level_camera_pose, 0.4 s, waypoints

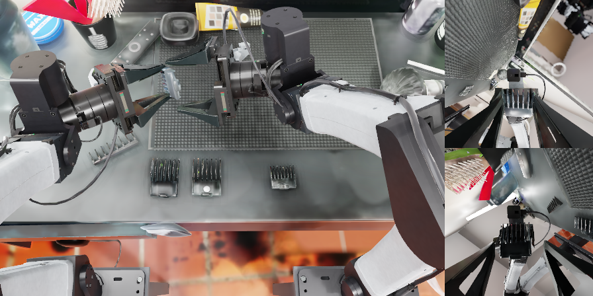R -65 545 308, -98 21 4, 15 79 -60, 80. L -100 553 316, 84 23 50, -16 -77 62, 47. Camera 701, 0 94 34, 100 -1 0
R484636327402521504515579440080 L475638329584523550484423562047

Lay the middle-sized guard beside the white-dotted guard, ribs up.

R483634327402521504515579441081 L475638329584523550484423562037
